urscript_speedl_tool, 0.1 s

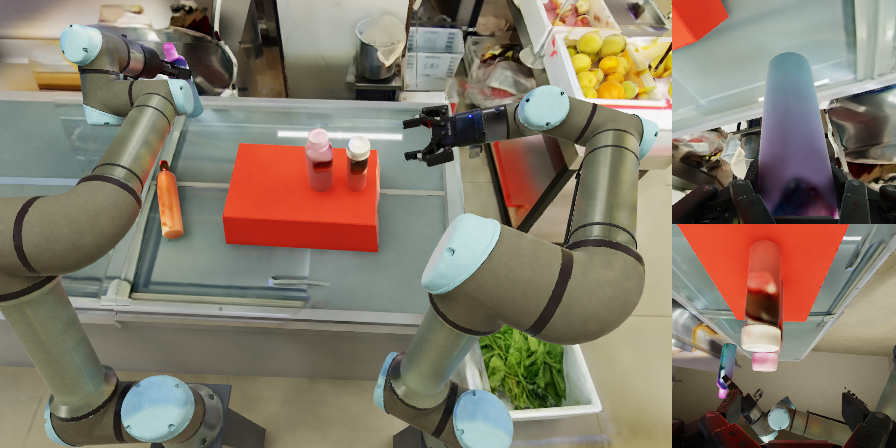R 153 680 647, -94 33 7, -5 7 -100, 88. L -431 701 925, 26 70 66, -92 -2 38, 59. Camera 1056, 0 85 53, 100 0 0

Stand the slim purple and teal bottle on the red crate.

speedl(in_tool([0.000, 0.000, 0.000, 0.00, 0.00, 0.00]), a=5) # right
rq_move(0) # right
speedl(in_tool([0.039, -0.524, 0.064, 0.65, -0.05, 0.73]), a=5) # left
rq_move(197) # left
